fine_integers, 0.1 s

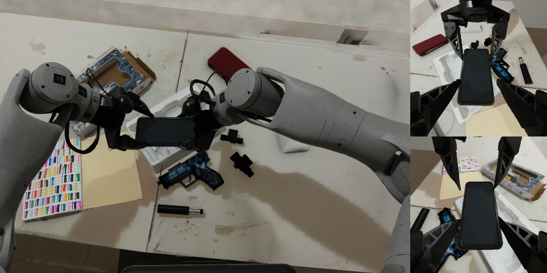R 401 64 84, 0 64 -77, 100 0 0, 80. L 398 139 105, 0 -64 -77, -100 0 0, 82. Camera 107 0 806, 36 0 -93, 0 -100 0
40120,6364,8413,-18206,-18147,-6660,7971,39829,13858,10549,18220,-18138,6542,8220

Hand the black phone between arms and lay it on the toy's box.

40128,6359,8412,-18210,-18144,-6643,6134,39926,13815,10358,18220,-18154,6524,8220
